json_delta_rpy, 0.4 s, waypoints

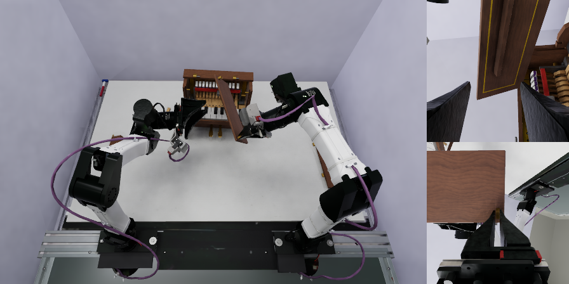R 271 -75 287, -11 84 -53, -92 -29 -26, 6. L 373 49 289, 3 -100 6, 16 -6 -99, 57. Camera -159 19 971, 51 -1 -86, 1 -100 1

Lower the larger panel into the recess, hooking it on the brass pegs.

{"right": {"position": {"x": 37.7, "y": 47.9, "z": 45.4}, "rotation": {"roll": 14.6, "pitch": -7.0, "yaw": 5.9}, "grip": 0.00}, "left": {"position": {"x": 18.3, "y": 18.6, "z": 43.5}, "rotation": {"roll": -3.6, "pitch": -13.8, "yaw": 2.5}, "grip": 0.62}}
